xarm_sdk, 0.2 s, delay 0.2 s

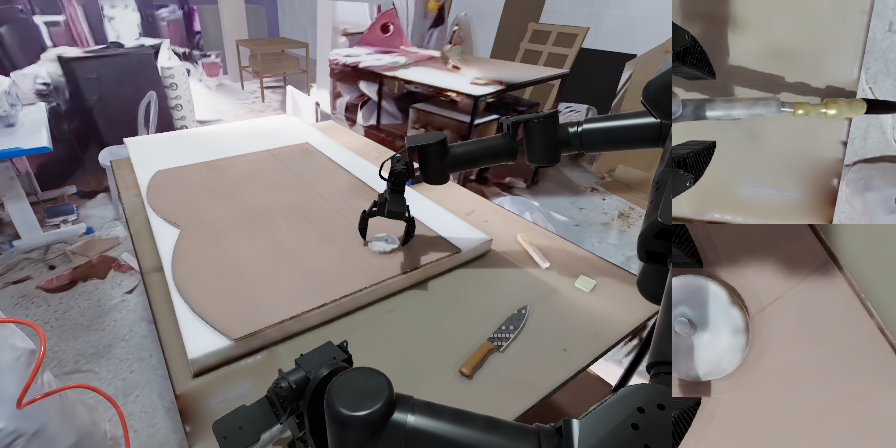R 594 -3 57, 9 6 -99, 84 54 11, 105. L 432 572 68, 37 -7 -93, 89 -26 38, 55. Camera 129 820 716, 52 -67 -53, -79 -61 0
right.set_servo_cartesian([593.8, -2.8, 56.9, 173.6, 0.1, 122.7])
right.set_gripper_position(850)
left.set_servo_cartesian([431.7, 572.2, 68.5, 157.9, -1.8, 74.5])
left.set_gripper_position(448)

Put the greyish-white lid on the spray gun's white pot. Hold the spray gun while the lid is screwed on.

right.set_servo_cartesian([589.6, -4.8, 52.1, 174.7, 0.1, 121.8])
right.set_gripper_position(820)
left.set_servo_cartesian([431.4, 572.7, 67.8, 158.0, -1.8, 74.5])
left.set_gripper_position(413)
